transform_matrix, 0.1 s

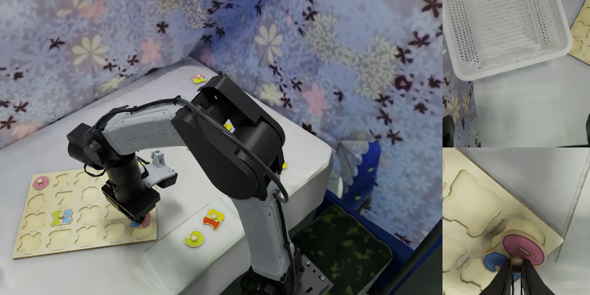R 299 -99 51, -2 1 -100, -97 -22 1, 10. L 267 275 313, 48 1 -88, 1 -100 0, 98. Camera -130 6 707, 54 -41 -74, -61 -80 0
right matrix: 0.225 -0.974 -0.016 0.299 -0.974 -0.225 0.005 -0.099 -0.009 0.014 -1.000 0.051; gripper: 0.010
left matrix: 0.875 0.007 0.484 0.267 0.004 -1.000 0.007 0.275 0.484 -0.004 -0.875 0.313; gripper: 0.098

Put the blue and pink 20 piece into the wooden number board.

right matrix: 0.231 -0.973 -0.014 0.298 -0.973 -0.231 -0.004 -0.097 0.001 0.015 -1.000 0.051; gripper: 0.000
left matrix: 0.875 0.007 0.485 0.267 0.004 -1.000 0.007 0.275 0.485 -0.004 -0.875 0.314
